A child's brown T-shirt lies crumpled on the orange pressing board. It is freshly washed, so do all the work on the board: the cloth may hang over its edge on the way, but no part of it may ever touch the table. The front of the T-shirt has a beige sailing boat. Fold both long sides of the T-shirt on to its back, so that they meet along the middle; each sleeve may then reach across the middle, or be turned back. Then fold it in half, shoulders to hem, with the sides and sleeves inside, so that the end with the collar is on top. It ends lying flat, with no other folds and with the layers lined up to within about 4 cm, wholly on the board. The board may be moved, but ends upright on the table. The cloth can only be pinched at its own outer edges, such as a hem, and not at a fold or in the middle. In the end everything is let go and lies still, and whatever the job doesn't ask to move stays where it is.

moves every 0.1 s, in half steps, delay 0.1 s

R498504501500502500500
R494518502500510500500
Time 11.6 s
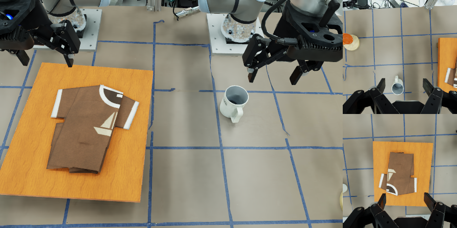C561 R443613340501600498400501499088 L561612334500599486400500502087

R485538504500522500500
R476562509500536500500
R467586513500550500500
R459610522502564499500
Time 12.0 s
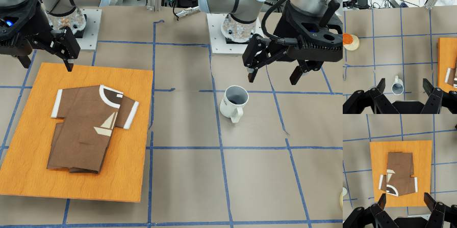C561 R442617341501600498400501507088 L561612334500599486400500502087

R452632533502576499500
R448650544502584499500
R445662556502592499500
R444670570502598499500
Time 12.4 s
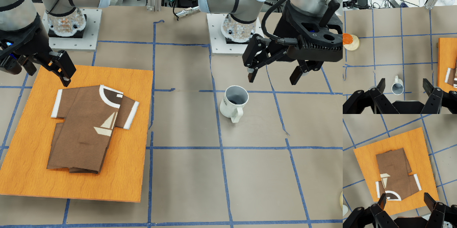C561 R437632344501600499407501536088 L561612334500599486400500502087

R445674582502602499500
R447674594503602500500
R450668601501600502500
R455658605501596502500
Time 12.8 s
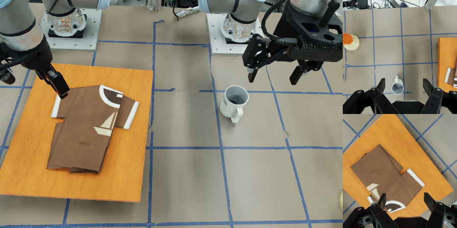C561 R430653353501600499429501571088 L561612334500599486400500502087

R461646605501590502500
R469630602500582500500
R474610592500572500500
R481588579500558500500
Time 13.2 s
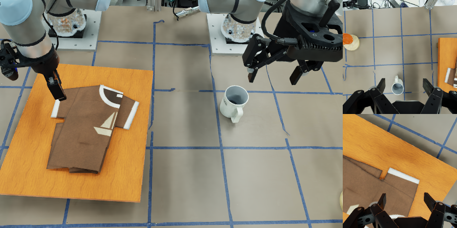C561 R425673367500600500464500593088 L561612334500599486400500502087

R488562558500542500500
R493538539500528500500
R495522522500516500500
R499510511500508500500
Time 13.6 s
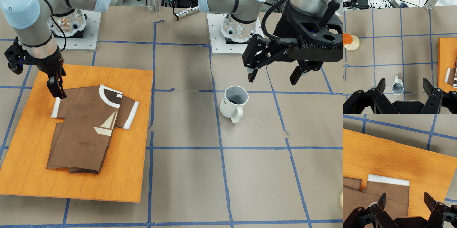C561 R423680373500600500480500598088 L561612334500599486400500502087

R498504504
hold
hold
hold
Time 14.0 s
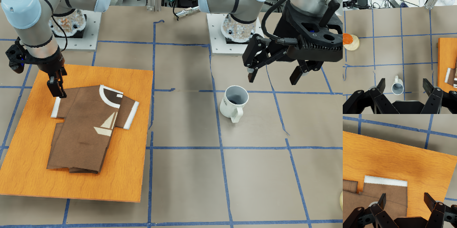C561 R423681374500600500482500598088 L561612334500599486400500502087

L497502500
L489508499501496502500
L478518497501492502500
L461532496502484503500
L444546494504478505500
L427558495504472505500
L411570494505466506500
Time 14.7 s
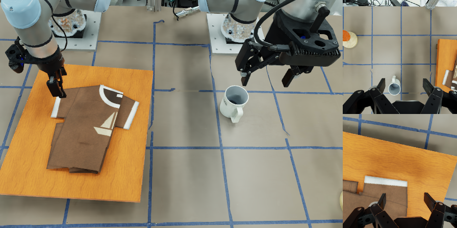C561 R423680374500600500482500598088 L557615334500599487400499496087

L396582498505460506500
L382594502506456508500
L371602508506452508500
L360610517508448507500
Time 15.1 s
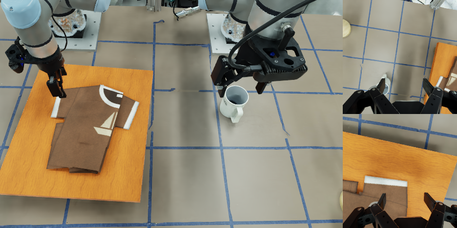C561 R423680374500600500482500598088 L545624333499599489402497481087

L352616526508446507500
L347622535509444505500
L344626545509442505500
L344628555509440505500
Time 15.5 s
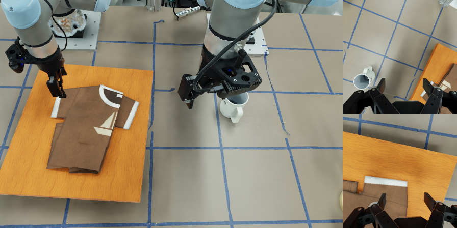C561 R423680374500600500482500598088 L528638336498600492409495459087

L346628564508440504500
L350628571510440503500
L355624577508442501500
L362622584508444501500
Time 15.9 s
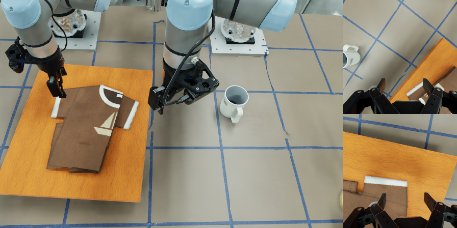C561 R423680374500600500482500598088 L509653343498600495422495438087

L372616587507446499500
L382608589507448499500
L395600586506452498500
L408590584504456499500
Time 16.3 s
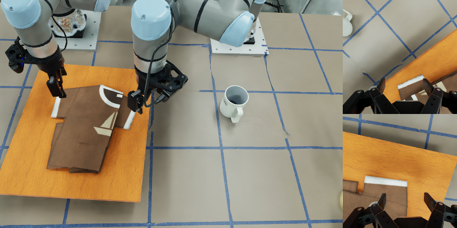C561 R423680374500600500482500598088 L493667353499600498438497421087

L420580576503462498500
L436568567503468498500
L448554554503474498500
L464540539502482499500
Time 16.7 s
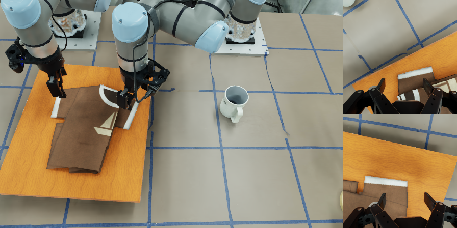C561 R423680374500600500482500598088 L483677362500600499452499412087

L477526526502488499500
L487516516500494500500
L493508508
L498504504
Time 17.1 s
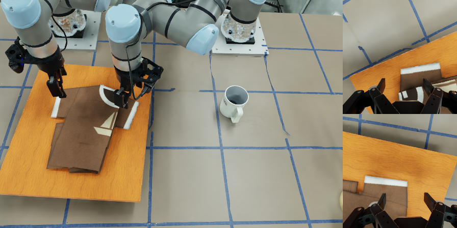C561 R423680374500600500482500598088 L480680366500600500457500410087

hold
hold
hold
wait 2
R501502502500500500460 L500502500500500500460
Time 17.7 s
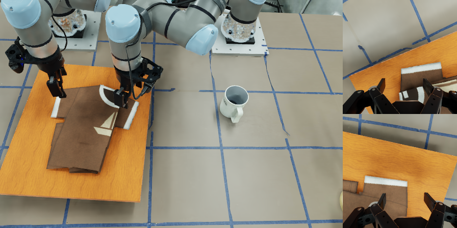C561 R423680374500600500482500598088 L479681366500600500458500409087

R500504503500500500460 L501504502500500500460
R500506503500500500460 L500506503500500500460
R500508503 L500506503
R498508504500500500467 L501508504500500500465
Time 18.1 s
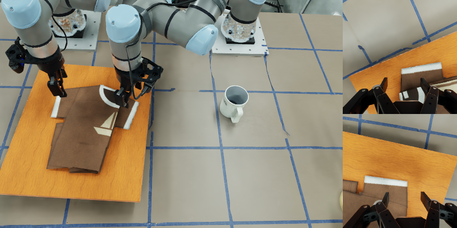C561 R423681374500600500482500598061 L479681366500600500458500409062

R498508504500500500482 L501508504500500500481
R498508504500500500495 L502508503
R498508504500500500495 L502508503
R498508504 L502508503
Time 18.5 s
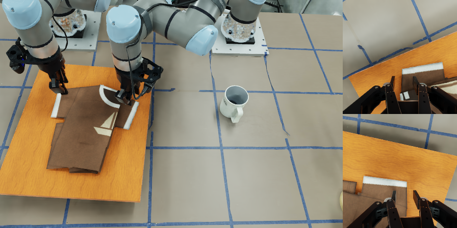C561 R423682374500600500482500598044 L480682367500600500458500409044

R498508504 L502508503
R500510503 L502508503
R500508503 L501508502
R498508501 L501508502
